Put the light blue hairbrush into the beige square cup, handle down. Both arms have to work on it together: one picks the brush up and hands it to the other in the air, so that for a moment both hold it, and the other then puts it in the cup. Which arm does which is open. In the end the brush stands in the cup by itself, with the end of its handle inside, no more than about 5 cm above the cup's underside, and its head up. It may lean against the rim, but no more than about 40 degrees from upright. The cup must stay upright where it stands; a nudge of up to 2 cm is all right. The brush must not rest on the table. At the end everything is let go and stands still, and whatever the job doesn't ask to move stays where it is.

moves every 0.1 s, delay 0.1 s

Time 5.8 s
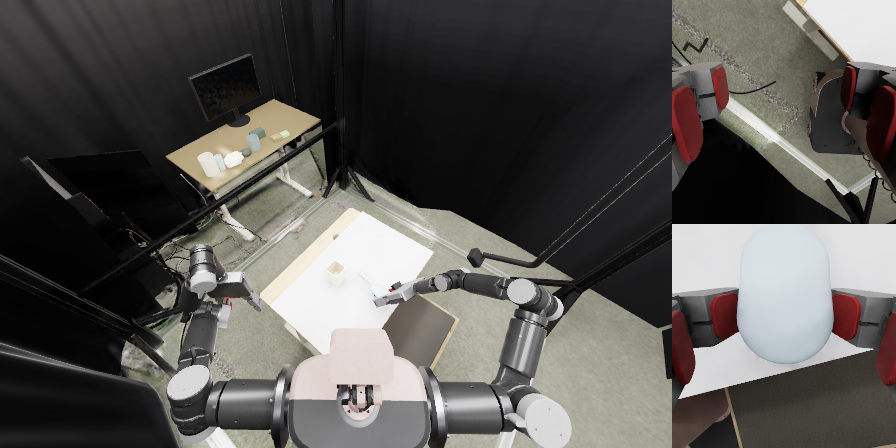C551 R547798379461589524587527542055e627673321 L398761352499600501600501500105e377708329

R485408480483519526490e550481464
R479408477486514526490e543489465
R480420481490508522490e533494470
R488448489495504514490e519498482
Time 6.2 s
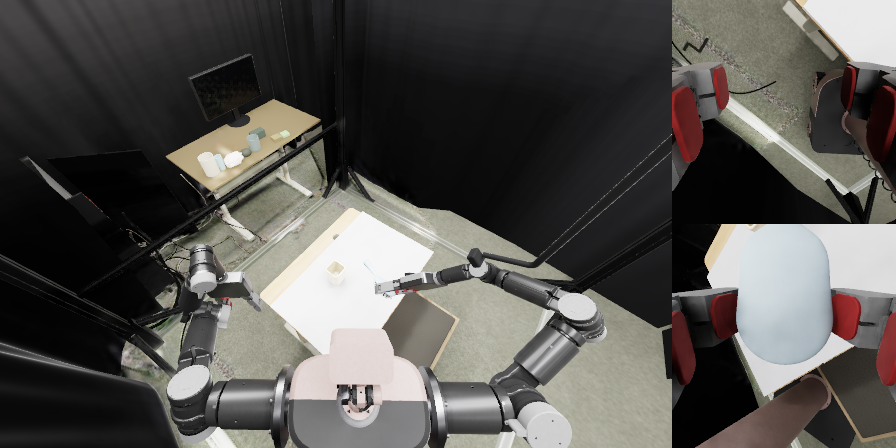C551 R540765370437576518578561515054e643667310 L398761352499600501600501500105e377708329

R496481497499502505490e507499493
R499496500
hold
hold
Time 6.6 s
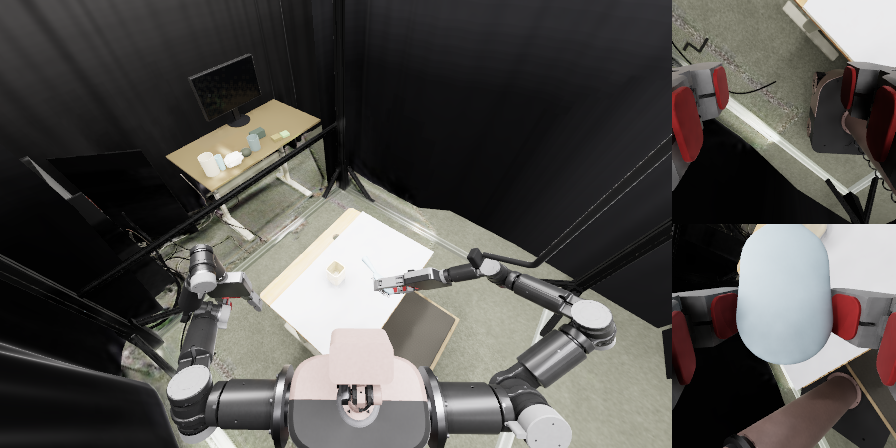C551 R538755368431570518572568512054e647666305 L398761352499600501600501500105e377708329

hold
L501500501e500500500
L505501502500503499500e502500501
L511501504501506498500e504501502
L517502506501508498500e505500503
L522502508501511498500e507499503
L526502510502514497500e509500504
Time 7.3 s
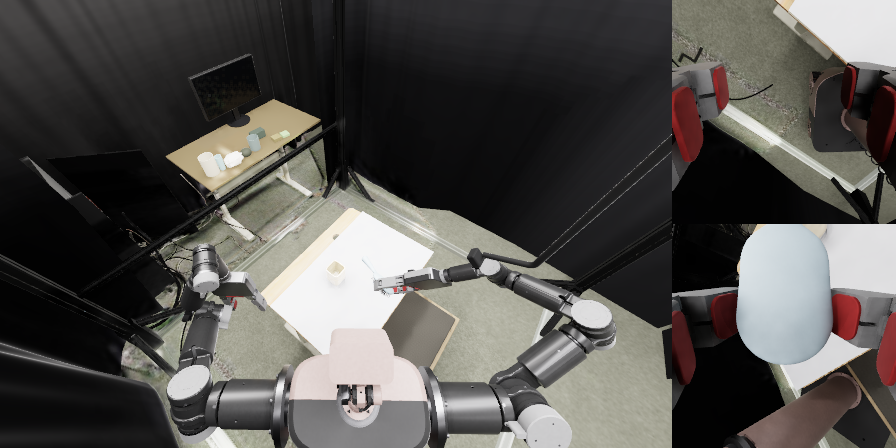C551 R538755368431570518572568512054e647666305 L403761354502600502599498490105e379708329

L530503511502516496500e510501504
L535503512502517496500e511500505
L538502513504519496500e512500505
L541501513505521496500e514501505
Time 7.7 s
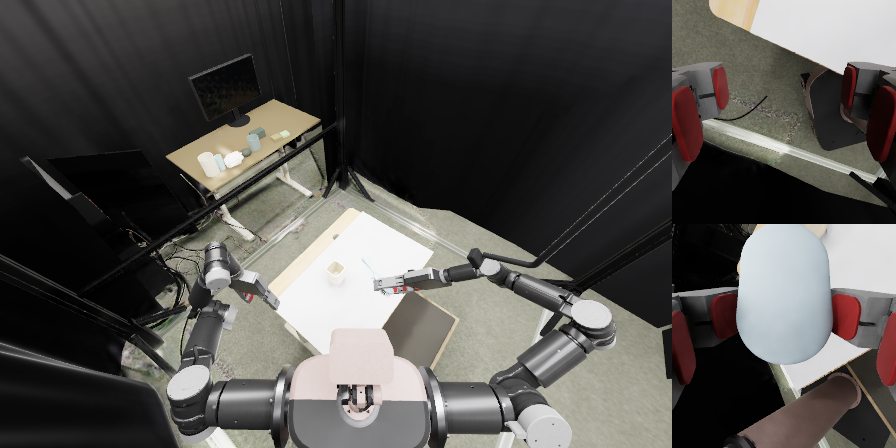C551 R538755368431570518572568512054e647666305 L417762359509600504593493465105e383708331

L544501514505523496500e515500505
L547501515506524496500e515500505
L549500514508524496500e516500505
L551498514509526496500e517500504
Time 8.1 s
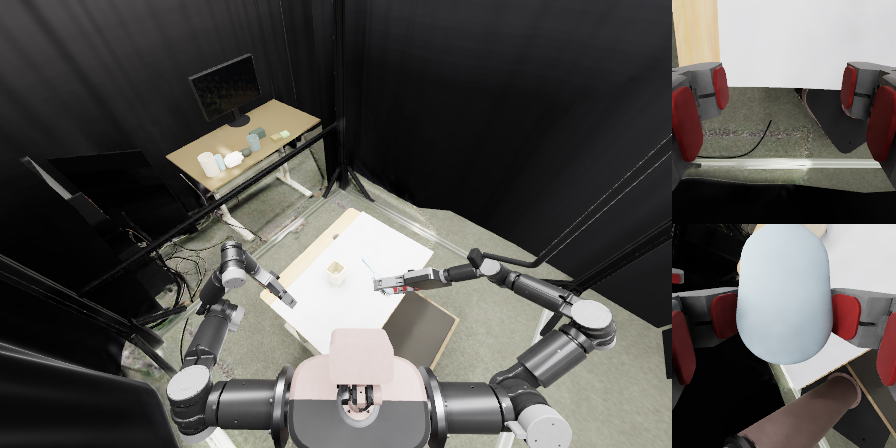C551 R538755368431570518572568512054e647666305 L437763365518598508574492434105e390708333

L552498513509526497500e518499504
L553497513511526497500e519499504
L553495512512527497500e519500503
L553494510512527498500e519499503
